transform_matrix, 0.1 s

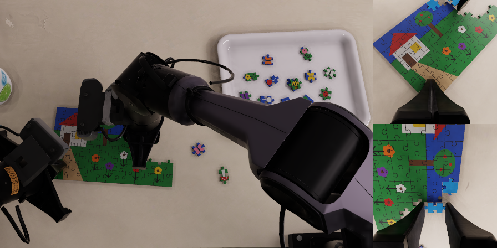R 220 5 20, 1 -1 -100, 100 -3 1, 28. L 148 137 15, 33 -41 -85, -74 -67 3, 0. Camera -6 4 836, 28 -9 -96, 2 -100 9
right matrix: 0.030 1.000 0.006 0.220 1.000 -0.030 -0.010 0.005 -0.010 0.006 -1.000 0.020; gripper: 0.028
left matrix: 0.582 -0.741 0.334 0.148 -0.620 -0.671 -0.407 0.137 0.526 0.030 -0.850 0.015; gripper: 0.000

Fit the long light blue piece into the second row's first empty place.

right matrix: 0.029 1.000 0.006 0.219 1.000 -0.028 -0.010 0.002 -0.010 0.006 -1.000 0.017; gripper: 0.025
left matrix: 0.594 -0.741 0.314 0.144 -0.634 -0.671 -0.385 0.143 0.496 0.030 -0.868 0.010
